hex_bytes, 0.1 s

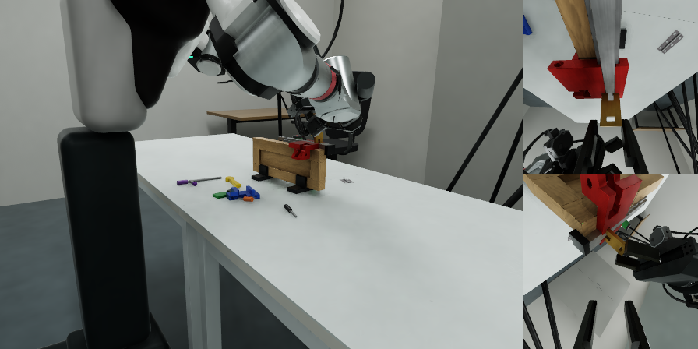R 222 98 1033, 10 36 93, -56 -75 35, 37. L 167 134 1094, 22 94 -27, 77 0 64, 27. Camera 328, 0 25 97, 100 0 0

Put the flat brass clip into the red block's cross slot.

8008008008008008004137FB808807800800800AC8
